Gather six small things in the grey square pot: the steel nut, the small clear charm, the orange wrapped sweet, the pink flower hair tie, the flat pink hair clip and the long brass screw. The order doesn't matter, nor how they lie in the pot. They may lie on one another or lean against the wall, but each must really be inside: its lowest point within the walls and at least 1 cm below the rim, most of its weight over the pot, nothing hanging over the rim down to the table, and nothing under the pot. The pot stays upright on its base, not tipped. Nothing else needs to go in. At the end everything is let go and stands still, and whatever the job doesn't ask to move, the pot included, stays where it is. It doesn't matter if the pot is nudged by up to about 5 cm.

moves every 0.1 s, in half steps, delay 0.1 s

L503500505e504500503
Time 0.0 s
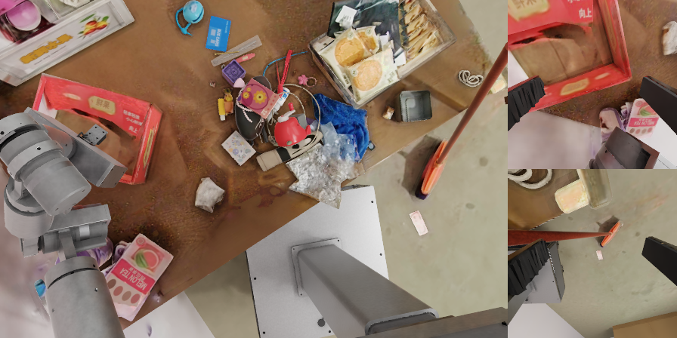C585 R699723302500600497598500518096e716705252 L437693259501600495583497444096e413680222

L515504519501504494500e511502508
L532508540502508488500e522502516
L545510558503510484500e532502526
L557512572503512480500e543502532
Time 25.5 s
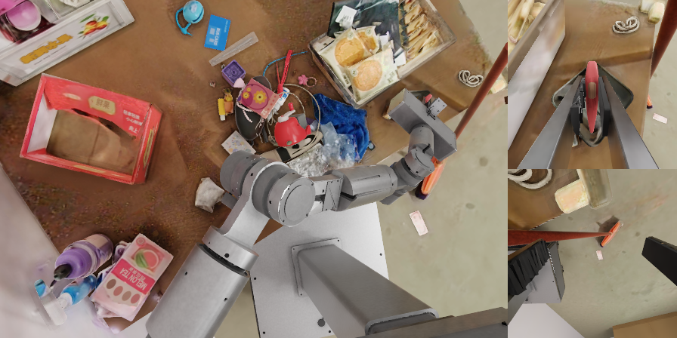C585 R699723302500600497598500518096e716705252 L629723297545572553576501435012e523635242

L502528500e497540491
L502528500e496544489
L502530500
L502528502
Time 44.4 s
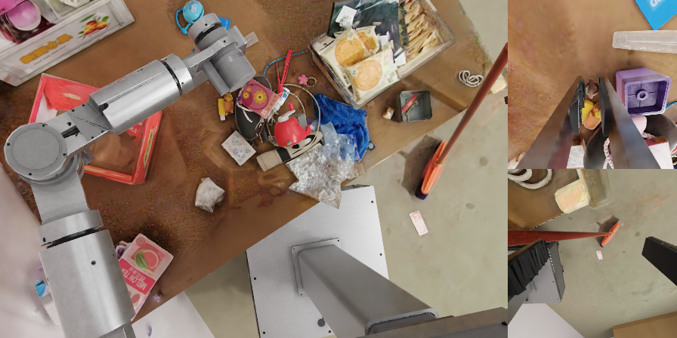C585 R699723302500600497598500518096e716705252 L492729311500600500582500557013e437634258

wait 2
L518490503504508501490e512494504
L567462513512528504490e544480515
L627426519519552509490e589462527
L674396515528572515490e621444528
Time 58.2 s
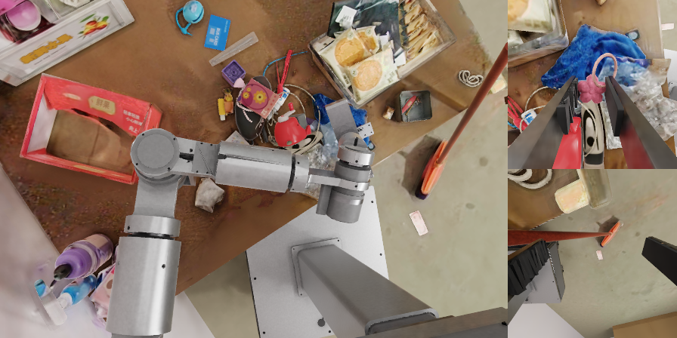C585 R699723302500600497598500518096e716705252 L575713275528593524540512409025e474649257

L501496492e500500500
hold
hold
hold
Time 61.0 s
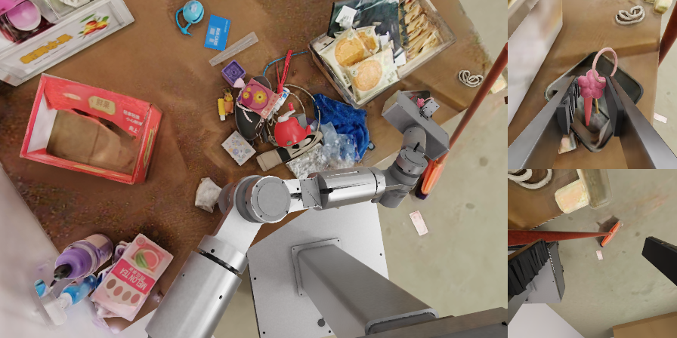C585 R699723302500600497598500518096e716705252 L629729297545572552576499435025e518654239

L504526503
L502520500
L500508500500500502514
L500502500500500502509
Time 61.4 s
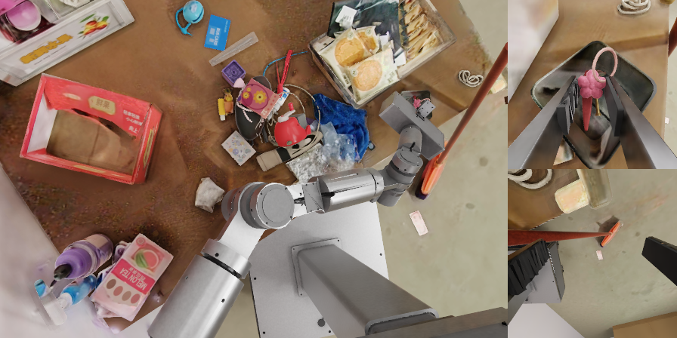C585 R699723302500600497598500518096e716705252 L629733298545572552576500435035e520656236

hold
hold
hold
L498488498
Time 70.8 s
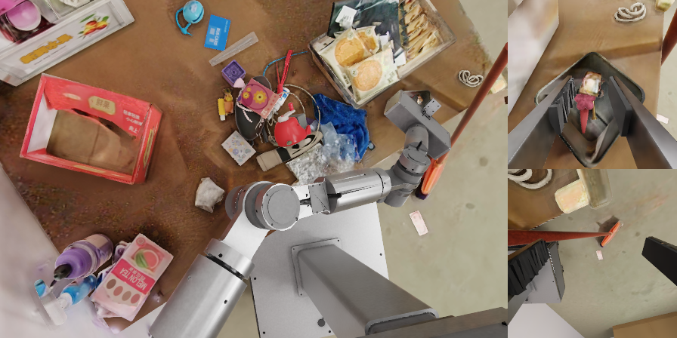C585 R699723302500600497598500518096e716705252 L630728298545572553576500435033e521652237

L498474498
L498474498
L496472497
L498482500
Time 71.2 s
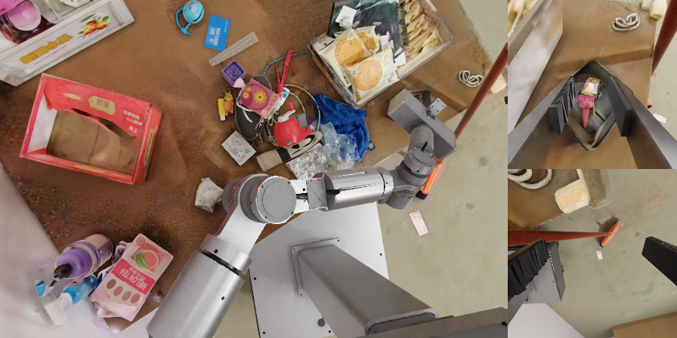C585 R699723302500600497598500518096e716705252 L630722297545572553576500435033e519649240

L500494500
hold
hold
hold
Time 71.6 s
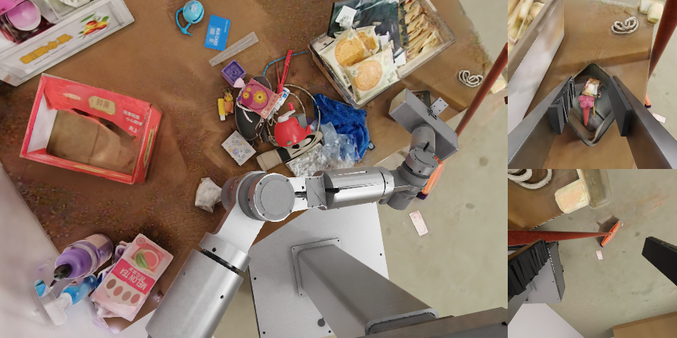C585 R699723302500600497598500518096e716705252 L630721297545572553576500435033e518648241

hold
hold
hold
hold
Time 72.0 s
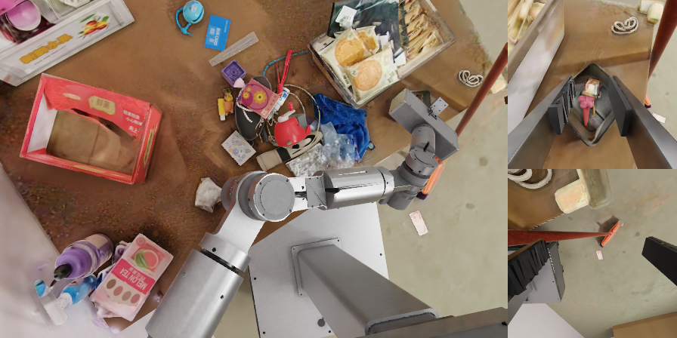C585 R699723302500600497598500518096e716705252 L630721297545572553576500435033e518648241

hold
hold
hold
hold
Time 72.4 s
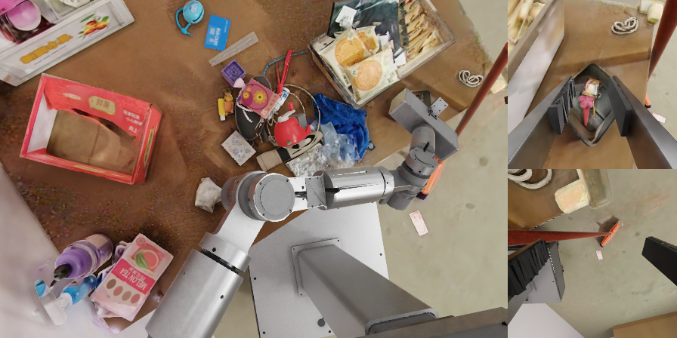C585 R699723302500600497598500518096e716705252 L630721297545572553576500435033e518648241

hold
hold
hold
hold
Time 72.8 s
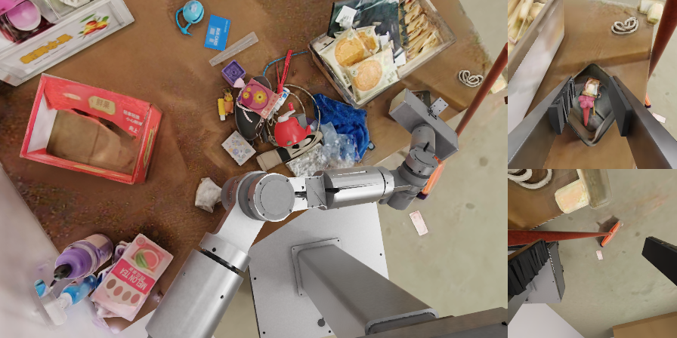C585 R699723302500600497598500518096e716705252 L630721297545572553576500435033e518648241

done
